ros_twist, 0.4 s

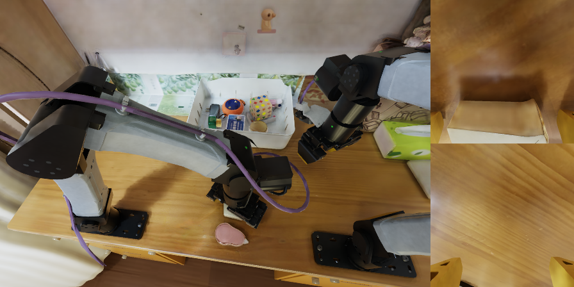R 205 -223 100, 1 7 -100, 54 -84 -5, 66. L 71 -24 14, 0 0 -100, -45 -89 0, 86. Camera -103 -35 543, 57 14 -81, 13 -99 -8

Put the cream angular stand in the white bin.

right_twist: {linear: {x: -0.001, y: -0.001, z: -0.001}, angular: {x: 0.00, y: -0.01, z: 0.00}}
right_gripper: {position: 0.076}
left_twist: {linear: {x: 0.000, y: 0.000, z: 0.000}, angular: {x: 0.00, y: 0.00, z: 0.00}}
left_gripper: {position: 0.044}
